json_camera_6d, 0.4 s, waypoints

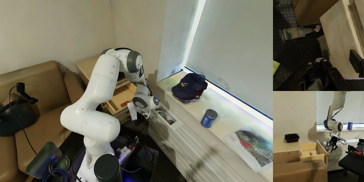R -72 205 1284, -61 40 68, -27 -92 29, 40. Camera 938, 0 -72 -70
{"arm": {"position": [-0.072, 0.205, 1.284], "rotation": [-0.743, 0.008, -0.670, -0.271, -0.918, 0.289], "gripper": 0.040}}

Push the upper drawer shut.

{"arm": {"position": [-0.064, 0.227, 1.327], "rotation": [-0.752, 0.046, -0.657, -0.237, -0.950, 0.205], "gripper": 0.040}}
